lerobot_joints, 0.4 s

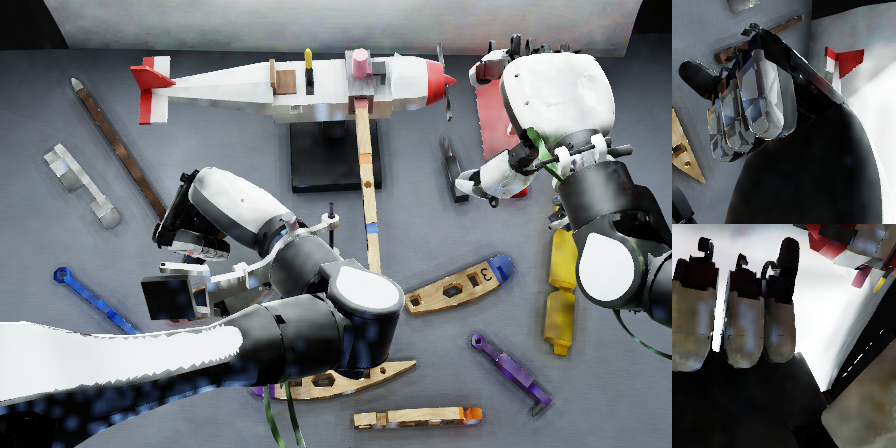R joints -39 -79 83 -133 -49 95, 589 -94 107, 33 75 -57, -92 14 -36, 88, tips 35 129 70, 36 16 81, 25 72 4, 40 72 -9, 54 69 -26. L joints 29 -98 79 76 92 -3, 440 194 51, -8 23 -97, 94 35 0, 21, tips 31 -92 68, 31 -47 68, 17 -69 6, 31 -69 -8, 46 -70 -20. Camera 169 52 745, 44 0 -90, 0 -100 0
{"right_j1.pos": -38.5, "right_j2.pos": -79.1, "right_j3.pos": 83.4, "right_j4.pos": -133.3, "right_j5.pos": -48.9, "right_j6.pos": 95.0, "right_grip.pos": 88, "right_thumb_x.pos": 34.6, "right_thumb_y.pos": 129.4, "right_thumb_z.pos": 70.1, "right_index_x.pos": 36.1, "right_index_y.pos": 16.1, "right_index_z.pos": 81.1, "right_middle_x.pos": 25.1, "right_middle_y.pos": 72.4, "right_middle_z.pos": 4.1, "right_ring_x.pos": 39.5, "right_ring_y.pos": 72.3, "right_ring_z.pos": -8.6, "right_little_x.pos": 54.5, "right_little_y.pos": 68.8, "right_little_z.pos": -25.6, "left_j1.pos": 29.2, "left_j2.pos": -98.4, "left_j3.pos": 79.2, "left_j4.pos": 75.8, "left_j5.pos": 91.9, "left_j6.pos": -2.5, "left_grip.pos": 22, "left_thumb_x.pos": 30.7, "left_thumb_y.pos": -92.0, "left_thumb_z.pos": 67.8, "left_index_x.pos": 31.0, "left_index_y.pos": -47.0, "left_index_z.pos": 68.3, "left_middle_x.pos": 17.4, "left_middle_y.pos": -68.8, "left_middle_z.pos": 5.9, "left_ring_x.pos": 31.5, "left_ring_y.pos": -69.0, "left_ring_z.pos": -7.6, "left_little_x.pos": 45.9, "left_little_y.pos": -69.7, "left_little_z.pos": -20.4}

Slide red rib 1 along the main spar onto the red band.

{"right_j1.pos": -38.5, "right_j2.pos": -79.1, "right_j3.pos": 83.4, "right_j4.pos": -133.3, "right_j5.pos": -48.9, "right_j6.pos": 95.0, "right_grip.pos": 93, "right_thumb_x.pos": 34.8, "right_thumb_y.pos": 128.6, "right_thumb_z.pos": 70.2, "right_index_x.pos": 36.1, "right_index_y.pos": 16.2, "right_index_z.pos": 81.1, "right_middle_x.pos": 25.1, "right_middle_y.pos": 72.4, "right_middle_z.pos": 4.1, "right_ring_x.pos": 39.5, "right_ring_y.pos": 72.3, "right_ring_z.pos": -8.6, "right_little_x.pos": 54.5, "right_little_y.pos": 68.8, "right_little_z.pos": -25.6, "left_j1.pos": 29.2, "left_j2.pos": -99.6, "left_j3.pos": 80.6, "left_j4.pos": 75.4, "left_j5.pos": 92.8, "left_j6.pos": -2.1, "left_grip.pos": 28, "left_thumb_x.pos": 30.7, "left_thumb_y.pos": -91.9, "left_thumb_z.pos": 67.8, "left_index_x.pos": 30.9, "left_index_y.pos": -47.5, "left_index_z.pos": 68.1, "left_middle_x.pos": 17.4, "left_middle_y.pos": -68.8, "left_middle_z.pos": 5.9, "left_ring_x.pos": 31.5, "left_ring_y.pos": -69.0, "left_ring_z.pos": -7.6, "left_little_x.pos": 45.9, "left_little_y.pos": -69.7, "left_little_z.pos": -20.4}
